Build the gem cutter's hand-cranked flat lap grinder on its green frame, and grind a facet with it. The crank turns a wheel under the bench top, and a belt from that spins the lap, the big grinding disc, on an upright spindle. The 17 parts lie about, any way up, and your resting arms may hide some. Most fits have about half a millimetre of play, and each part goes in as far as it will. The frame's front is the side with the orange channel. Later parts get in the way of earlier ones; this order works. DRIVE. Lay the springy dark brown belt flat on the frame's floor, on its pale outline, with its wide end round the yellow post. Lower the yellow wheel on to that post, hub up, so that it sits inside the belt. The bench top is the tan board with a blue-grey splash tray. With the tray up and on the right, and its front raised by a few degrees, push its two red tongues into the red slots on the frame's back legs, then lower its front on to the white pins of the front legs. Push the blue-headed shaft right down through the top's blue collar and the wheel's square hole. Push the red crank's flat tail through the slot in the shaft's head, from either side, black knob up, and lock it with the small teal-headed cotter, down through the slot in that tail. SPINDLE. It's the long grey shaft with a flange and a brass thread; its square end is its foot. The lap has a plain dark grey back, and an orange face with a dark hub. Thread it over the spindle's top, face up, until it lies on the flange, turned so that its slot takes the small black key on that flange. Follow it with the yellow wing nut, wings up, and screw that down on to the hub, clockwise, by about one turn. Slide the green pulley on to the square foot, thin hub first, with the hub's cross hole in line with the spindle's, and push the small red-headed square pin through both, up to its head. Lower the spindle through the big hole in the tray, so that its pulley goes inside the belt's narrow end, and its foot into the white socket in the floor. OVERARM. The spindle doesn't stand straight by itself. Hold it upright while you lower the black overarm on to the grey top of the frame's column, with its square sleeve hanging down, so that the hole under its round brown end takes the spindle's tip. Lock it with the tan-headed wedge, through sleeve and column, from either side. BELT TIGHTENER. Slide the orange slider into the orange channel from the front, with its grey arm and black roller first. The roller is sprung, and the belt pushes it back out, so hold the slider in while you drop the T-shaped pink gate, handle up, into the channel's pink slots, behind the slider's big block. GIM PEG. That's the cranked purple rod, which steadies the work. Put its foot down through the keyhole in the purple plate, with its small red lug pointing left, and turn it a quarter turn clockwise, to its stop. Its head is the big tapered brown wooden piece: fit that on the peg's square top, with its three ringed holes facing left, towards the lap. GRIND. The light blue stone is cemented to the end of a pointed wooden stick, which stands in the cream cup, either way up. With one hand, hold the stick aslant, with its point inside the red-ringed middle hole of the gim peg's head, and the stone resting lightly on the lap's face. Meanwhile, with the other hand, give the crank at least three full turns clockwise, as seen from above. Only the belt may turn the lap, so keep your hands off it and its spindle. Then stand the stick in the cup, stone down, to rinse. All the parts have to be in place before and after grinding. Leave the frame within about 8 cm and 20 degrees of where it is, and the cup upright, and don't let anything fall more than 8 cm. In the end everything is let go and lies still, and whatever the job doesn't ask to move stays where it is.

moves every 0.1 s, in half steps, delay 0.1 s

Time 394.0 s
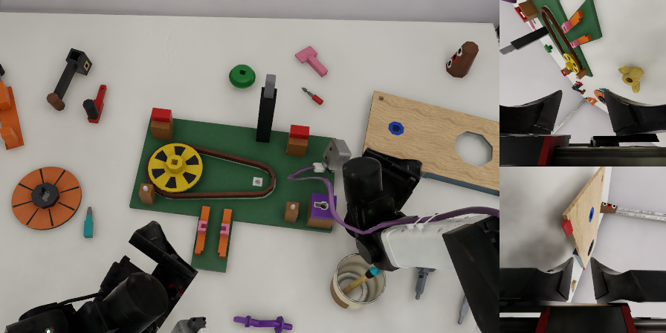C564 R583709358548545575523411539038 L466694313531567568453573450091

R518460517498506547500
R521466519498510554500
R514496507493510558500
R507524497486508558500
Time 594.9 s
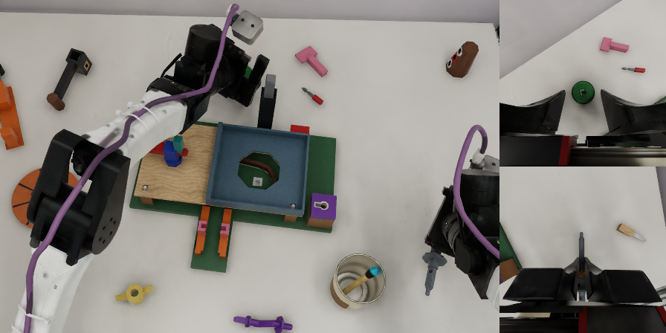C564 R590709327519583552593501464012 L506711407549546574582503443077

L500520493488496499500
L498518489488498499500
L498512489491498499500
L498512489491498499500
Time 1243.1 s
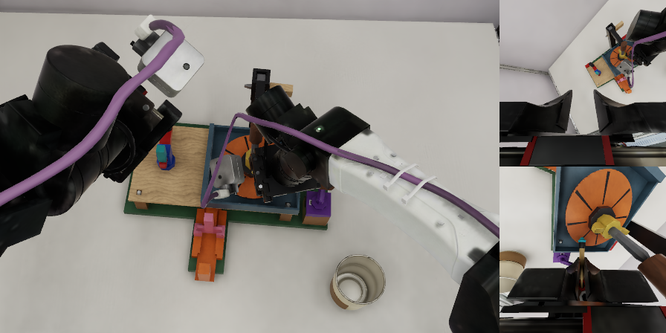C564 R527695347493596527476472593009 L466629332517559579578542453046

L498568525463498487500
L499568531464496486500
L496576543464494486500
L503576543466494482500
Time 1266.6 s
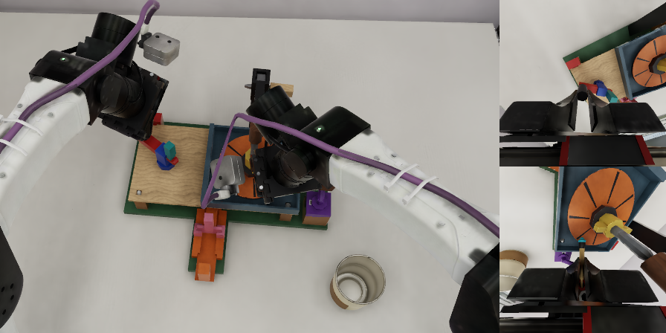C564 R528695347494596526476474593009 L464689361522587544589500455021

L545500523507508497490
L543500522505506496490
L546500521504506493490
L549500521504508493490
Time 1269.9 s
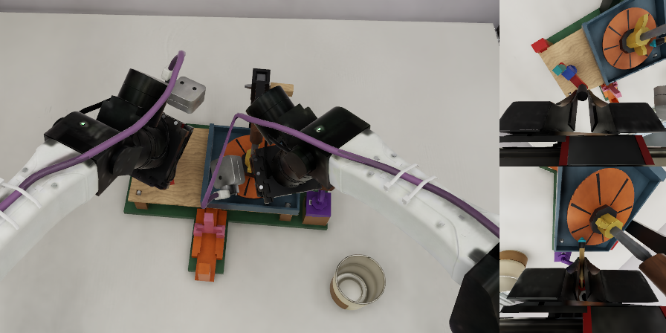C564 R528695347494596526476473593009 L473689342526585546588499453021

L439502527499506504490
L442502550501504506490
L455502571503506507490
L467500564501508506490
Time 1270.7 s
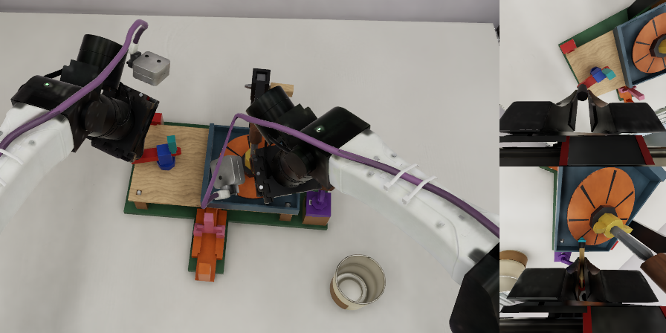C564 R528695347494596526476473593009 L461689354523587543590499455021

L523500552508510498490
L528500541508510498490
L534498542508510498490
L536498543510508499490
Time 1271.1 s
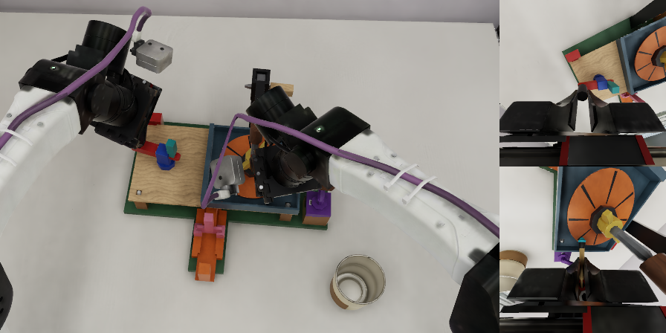C564 R528695347494596526476473593009 L462689358522588543590499456021

L538498540510508499490
L539498536508508498490
L540498534507508497490
L542498535508508496490
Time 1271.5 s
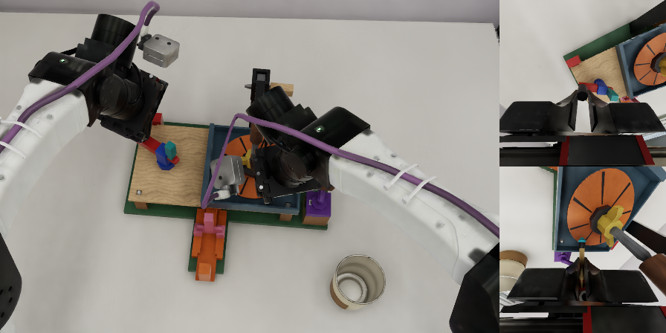C564 R528695347494596526476473593009 L464689361521588543589501455021

L539500531508508496490
L535500526508508496490
L530500523506506494490
L529500522506506494490
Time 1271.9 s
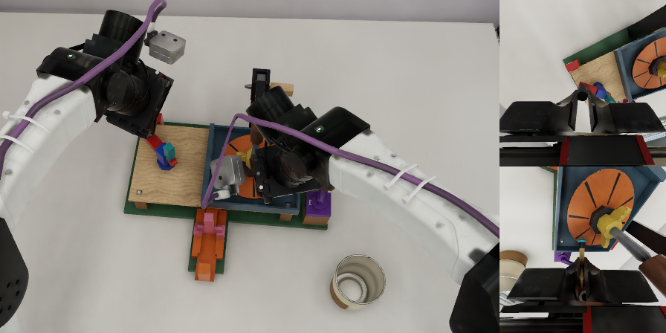C564 R528695347494596526476473593009 L465689362521587544589501455021

L527500521506506494490
L528500519506508494490
L528500519506508494490
L527500521506508494490
L526500519506506494490
L557500519506506494490
L586498519506506494490
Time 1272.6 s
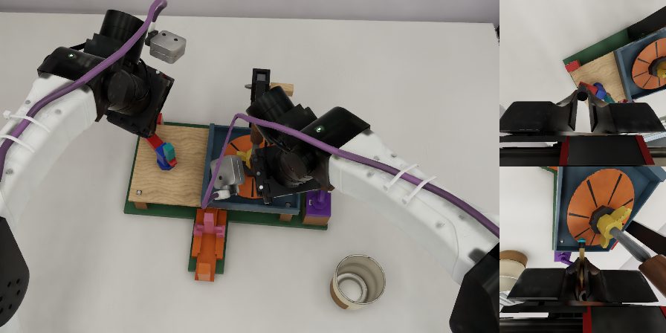C564 R528695347494596526476473593009 L466689362521587544589501455021

L586498519506508494490
L595500494504508493490
L599502467501508491490
L589502439499506490490
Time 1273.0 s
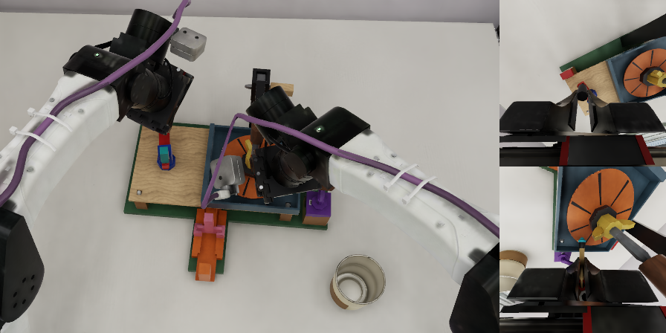C564 R528695347494596526476473593009 L473689364518586547589506455021

L585504412496508488490
L549504401493506488490
L514504403491502492490
L491504420490500493490
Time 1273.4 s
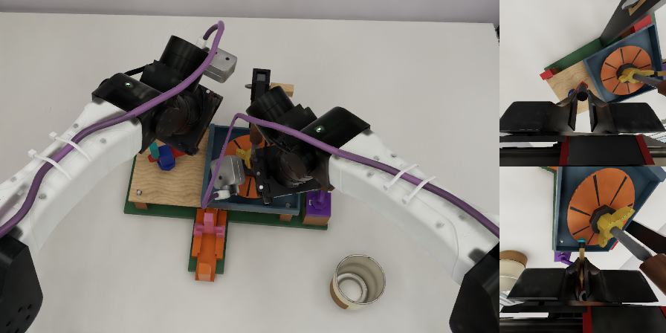C564 R528695347494596526476473593009 L484689355523584549587504451021

L489502447492498494490
L481502463492498497490
L480500472495500497490
L476502472495500497490
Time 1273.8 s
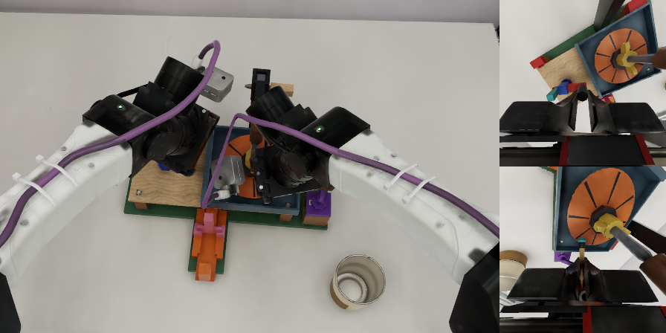C564 R528695347494596526476473593009 L483690348524584548587503452021

L472502469494500498490
L470502473493500500490
L470502477493500500490
L471502478493500500490
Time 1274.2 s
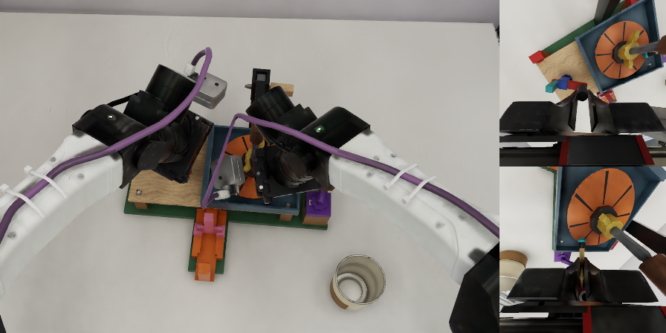C564 R528695347494596526476473593009 L481690345525584548588502452021

L471502478494500498490
L472502481
L475502483494500501490
L477502484493502503490
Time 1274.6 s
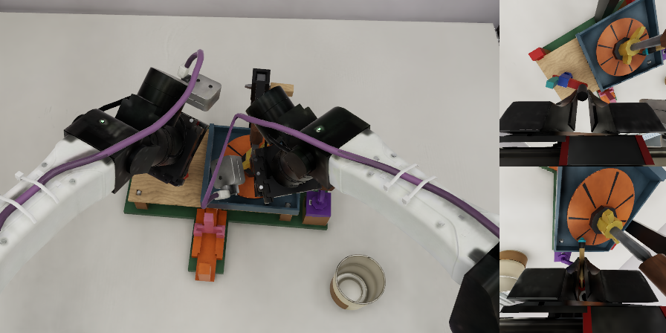C564 R528695347494596526476473593009 L480689344526584548588500452021

L480502487493502503490
L482502488493502503490
L482502488493502503490
L482502488493502503490
L482502488493502503490
L482502488493502503490
L450502488493502503490
R500498500 L421502488493502503490
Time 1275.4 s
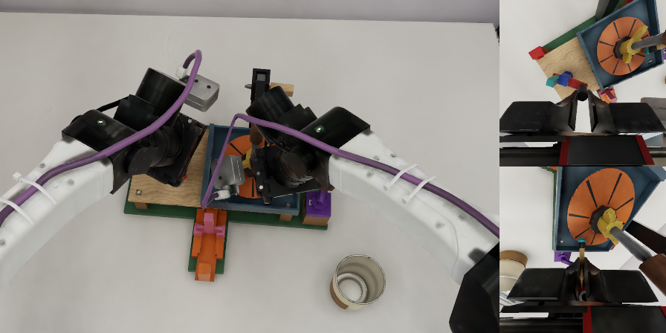C564 R528695347494596526476473593009 L479689344526584548588500452021

L424502488495502504490
L411504510497500508490
L410504534499502509490
L423502562500504507490
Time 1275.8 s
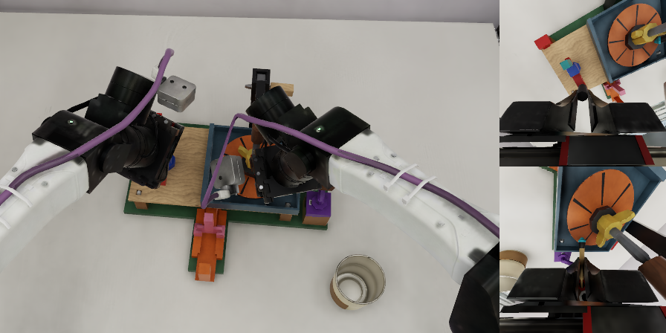C564 R528695347494596526476473593009 L470689342527585545588496453021

L433502585502504508490
L470500595504506508490
L500500589506510506490
L518498574507512504490
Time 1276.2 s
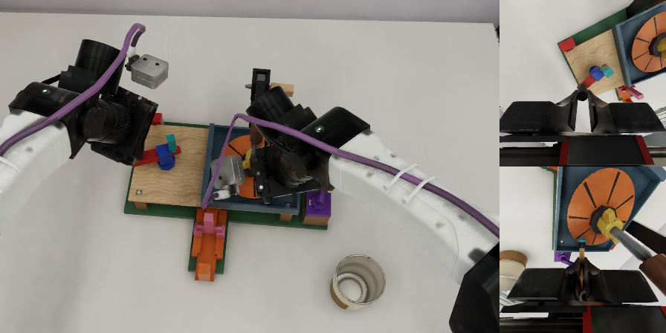C564 R528695347494596526476473593009 L461689352524587544590498456021

L518498555506512502490
L525498546507510500490
L529498536507510500490
L533498537507510500490
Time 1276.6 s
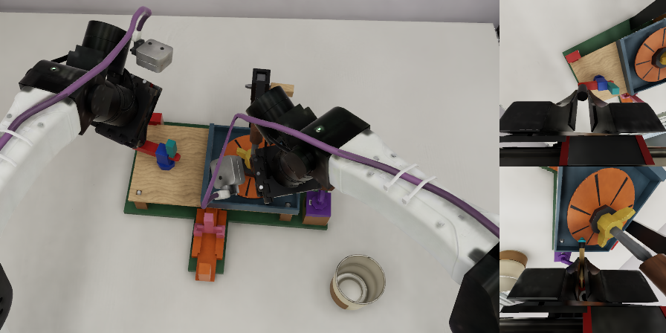C564 R528695347494596526476473593009 L462689358523587543590499456021

L537498539508510498490
L539498538508510498490
L540498534508508498490
L539498531507508497490
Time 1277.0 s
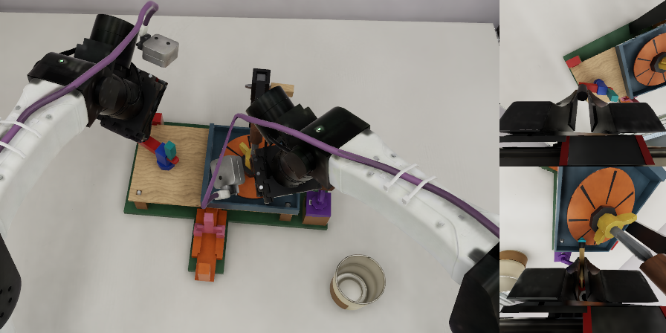C564 R528695347494596526476473593009 L464689361522587544589500455021

L539498528507508497490
L535500526506508494490
L533500527508508496490
L532500524509508494490
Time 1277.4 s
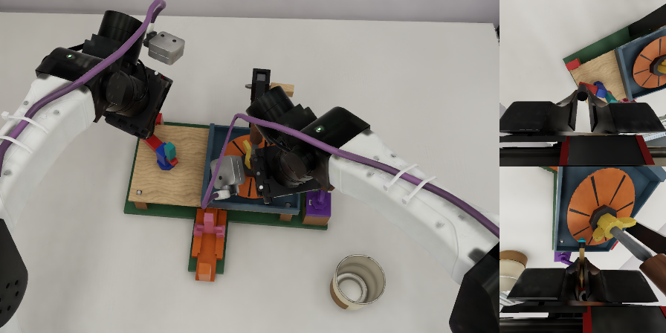C564 R528695347494596526476473593009 L465689362521588543589501455021

L530500523509508494490
L530500523509506494490
L530500523507506493490
L530500523507508493490
L530500523509508494490
L530500523509508494490
L561500524507508493490
L591498522507508493490
L591498522507508493490
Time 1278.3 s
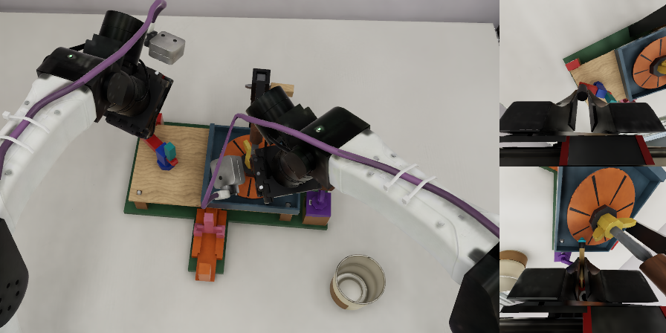C564 R528695347494596526476473593009 L466689363519588544590503456021

L602500498506508492490
L602502470502508489490
L592502438499506490490
L582504413496506488490
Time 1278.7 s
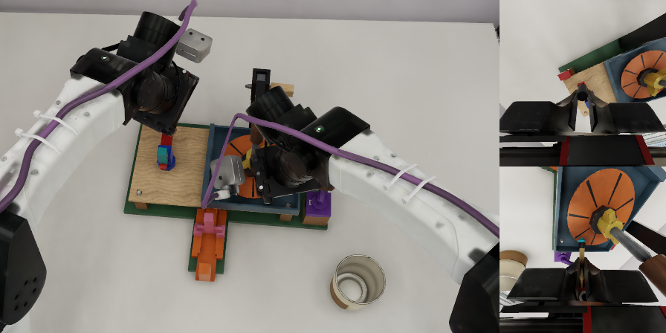C564 R528695347494596526476473593009 L476689364519585548589506455021

L548504400493506488490
L514504403491502492490
L490504418489500495490
L489502447491500496490
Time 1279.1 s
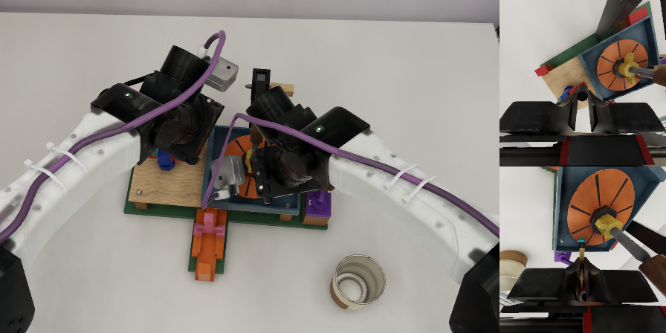C564 R528695347494596526476473593009 L484690350524584548587503451021

L483502464492500497490
L481500471495500497490
L477502470495500497490
L473502472494500498490
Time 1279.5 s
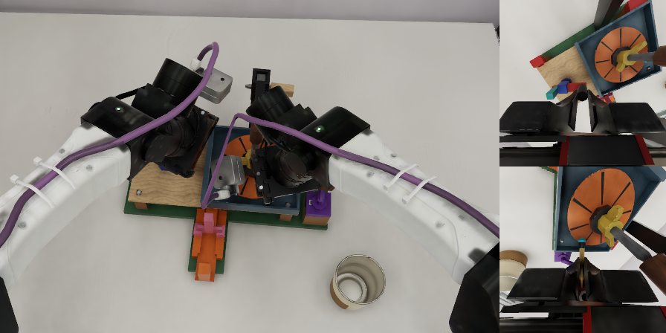C564 R528695347494596526476473593009 L482690347524584548587503451021

L472500474494500498490
L471502476493500500490
L470502477493500500490
L471502478493500500490
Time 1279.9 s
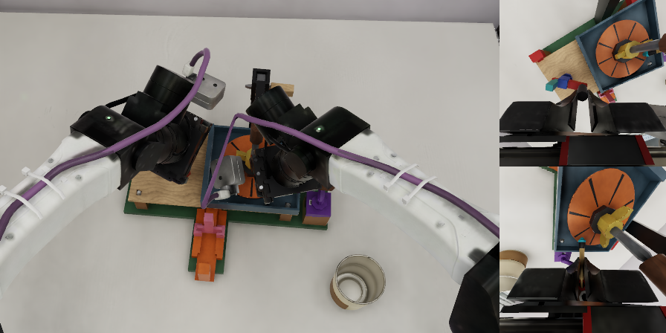C564 R528695347494596526476473593009 L480690344525584548588502452021

L477500484
L480502487
L482500488
L483502489
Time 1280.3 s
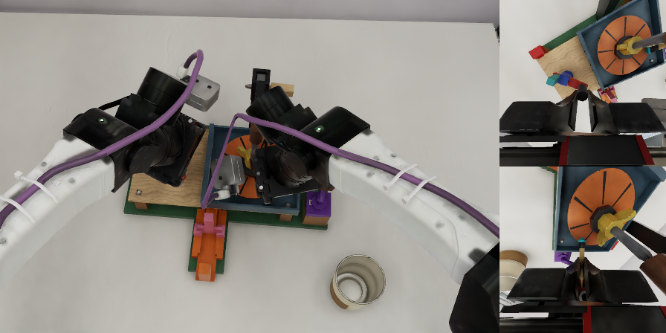C564 R528695347494596526476473593009 L479689343525584548588501452021

L483502489
L483500489
L483500489
L483502489
L483502489
L483500489496502499520
L485502490496502499520
L485500490496502499519
L500482507505504496500
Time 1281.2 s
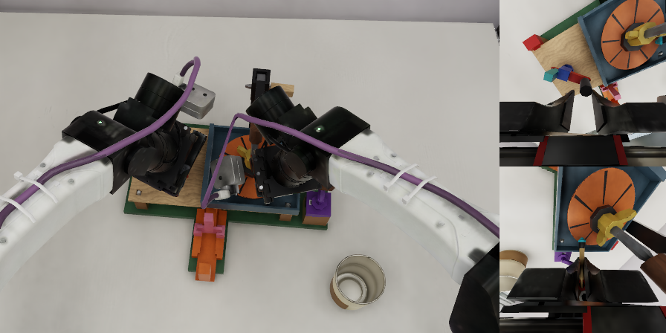C564 R528695347494596526476473593009 L476693340521588542588501453039

L514468522513504492500
L517468521514504490500
L517468521513504492500
L516466520513504492500
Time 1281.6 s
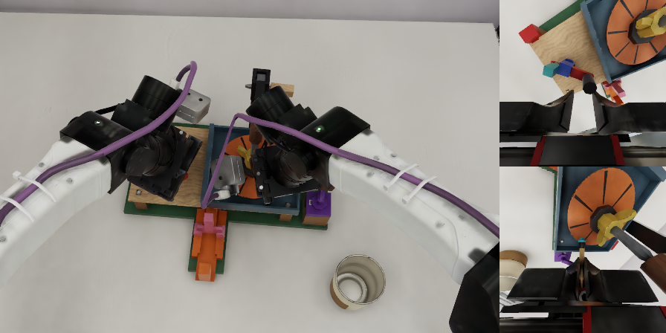C564 R528695347494596526476473593009 L474694339520589541588501453040

L515464517513502492500
L511470512510502492500
L507478507506500494500
L506484506505500496500
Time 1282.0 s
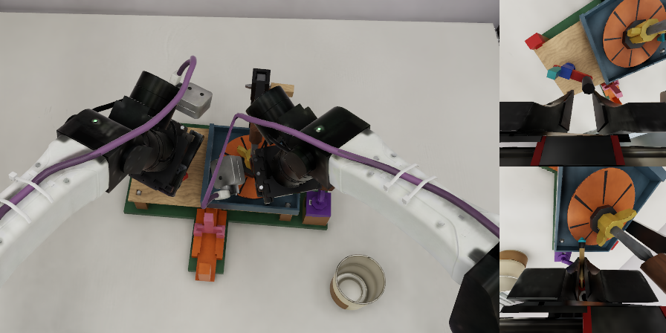C564 R528695347494596526476473593009 L475691340522587543588501452040

L506486506505500496500
L506486506
L506488506
L504488505
L503492502
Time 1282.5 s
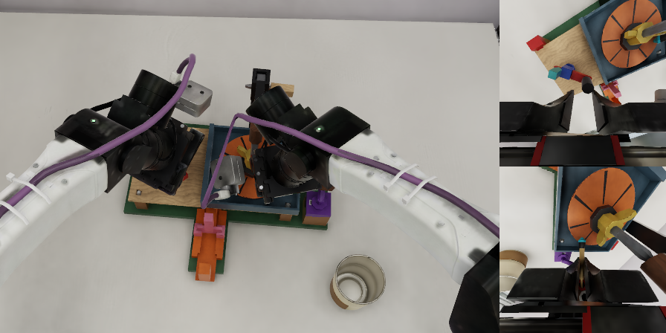C564 R528695347494596526476473593009 L476690341524586545588501452040

hold
hold
hold
hold
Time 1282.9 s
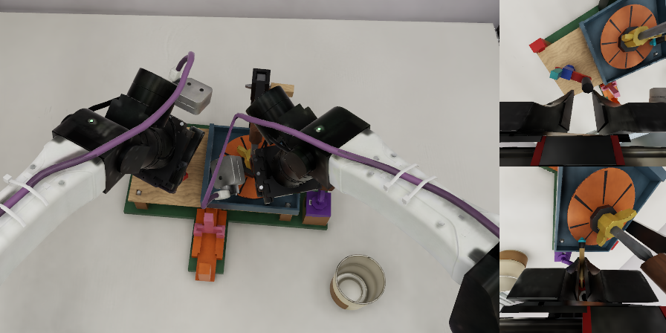C564 R528695347494596526476473593009 L476689341524586545588501452040

hold
R496496499500500507492 L496490492
R493494500500500514492 L493478486
R493494500502500516492 L493476486
R487494498502500518492 L490472479
R483492496502498518492 L489478476
R481492497504498519492 L487486472492500504500
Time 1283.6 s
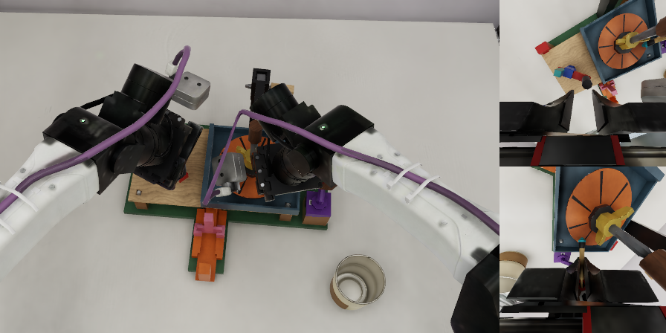C564 R527695347491596526478473594009 L476684341526584548588501452040

R479492496503498521492 L486490474492500504500
R481490497502500518492 L487498477492500504500
R476488496504500519492 L489502481492500504500
R471488497503500521492 L492506483492500504500
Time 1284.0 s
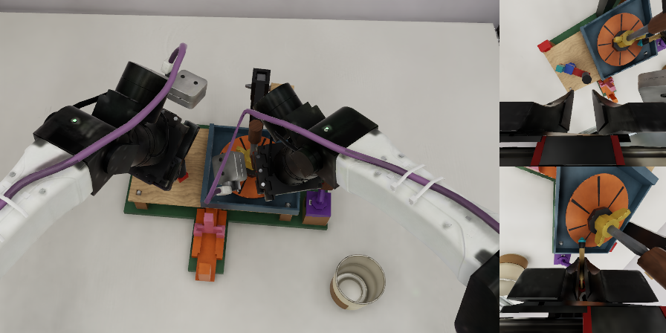C564 R527695347487596525479473594009 L475682340526584548588501452040

R468486498503498524492 L494508484492500504500
R467484499506498523492 L493508486492500504500
R471484500506498521492 L493508486493500503500
R477482502508498517492 L493508488493500503500
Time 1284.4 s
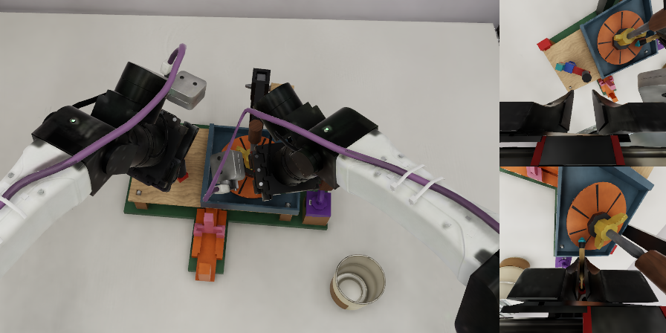C564 R525696347484596524480473594009 L475682339525585547588501452040

R480482501506498516492 L496506492
R480482501507498514492 L499504494
R482482502507498514492
R482482502507498514492
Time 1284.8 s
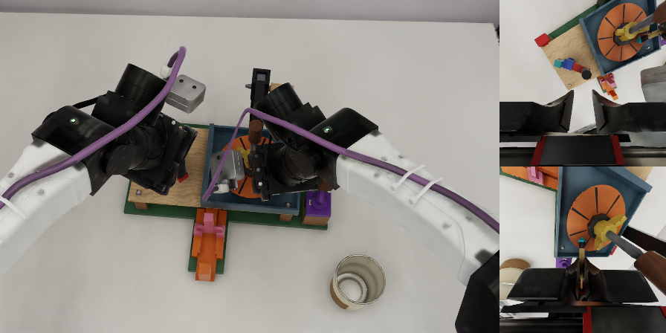C564 R524696346482595524481473594009 L474682338524586545588501452040

R483482503508498513492
R485484504508498510492
R487486508507498507492
R491488511507498504492
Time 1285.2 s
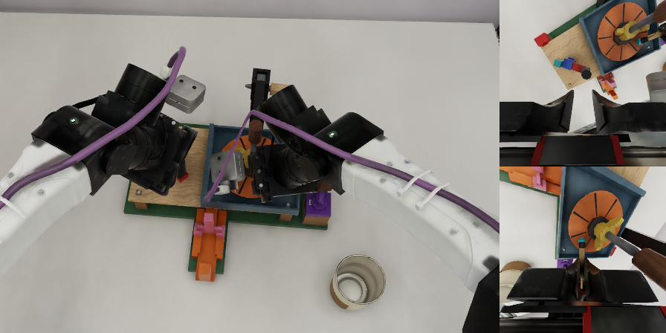C564 R523694346477594525482471594009 L474682338524586545588500452040

R493492507
R497494505
R499496502
R502496504
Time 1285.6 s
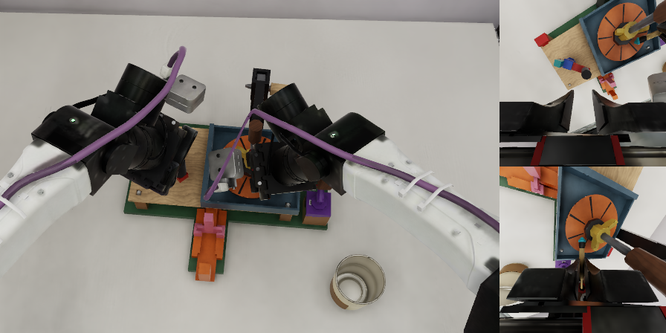C564 R522694347476593526482469594009 L474682338524586545588500452040

R503496502
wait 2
R492470502500504500492
R480442501499508502492
R473416501498510503492
R477432499496510502492
R496450488487518501492
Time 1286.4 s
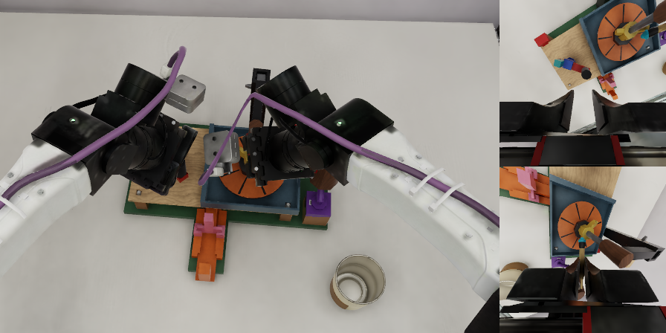C564 R518679350470590532487462592009 L474682338524586545588500452040

R514462483480528501492
R517460485479532503492
R521450490478540507492
R528456487476544511492
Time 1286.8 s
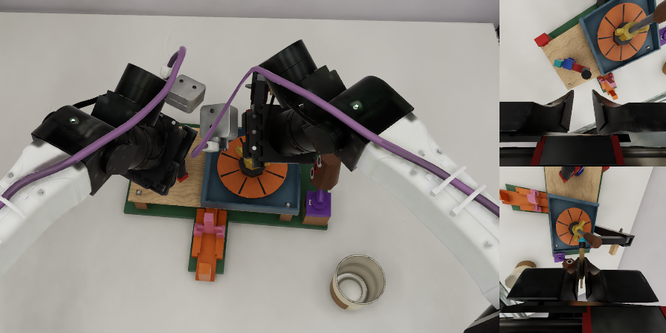C564 R518668348469589534498464593009 L474682338524586545588500452040

R535464487472550513492
R539470488471554514492
R539476488469554518492
R535478487469554521492
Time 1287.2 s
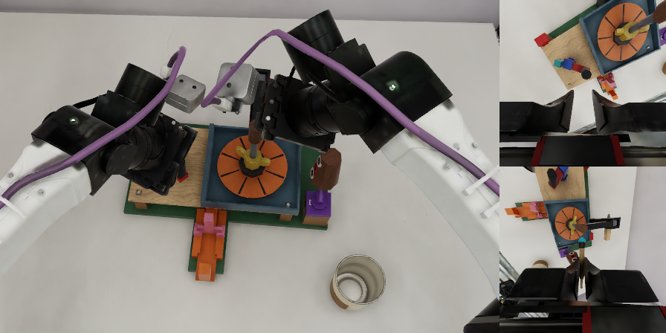C564 R523659348468588535519470593009 L474682338524586545588500452040

R532484488471552522492 L505490503503502499500
R529486488470552523492 L511478505504504501500
R524490489474546521492 L525454509513510502500
R520488492477542521492 L536438514519516503500
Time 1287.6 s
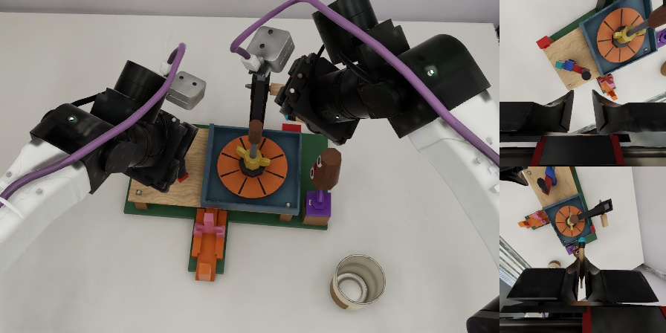C564 R529653346467587535547483587009 L475679340526584548587500451040

R517490492479538520492 L543434512523522506500
R516488494481538521492 L544436513527524511500
R518484495480540523492 L543444514528524512500
R517482497484536521492 L536458514526520512500
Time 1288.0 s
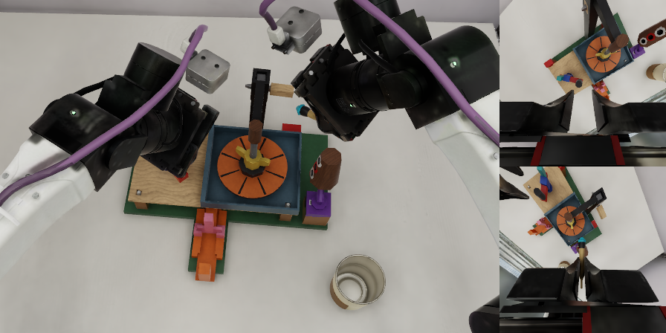C564 R532652346466587535562493578009 L484667342534576555581506442040

R517478497486536522492 L544460517530520513500
R517482497484536523492 L553454526535520509500
R513484494486532522492 L550456526535518509500
R517480497487534523492 L560454528538520504500
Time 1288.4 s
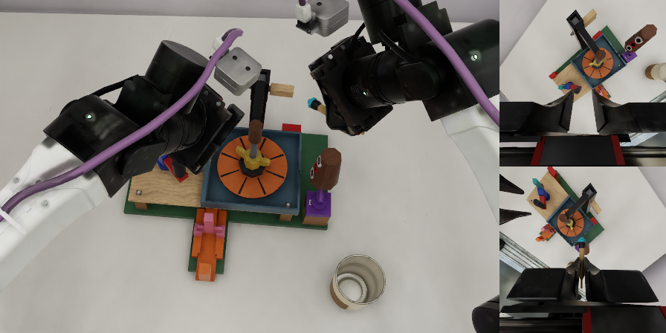C564 R534650346464586536573502568009 L491662343538571559574515435040

R515478496487536523492 L565452529541518503500
R512482496488532521492 L559458527539516502500
R513486502487534523492 L570456525542516502500
R513488502486536524492 L574454526543516500500
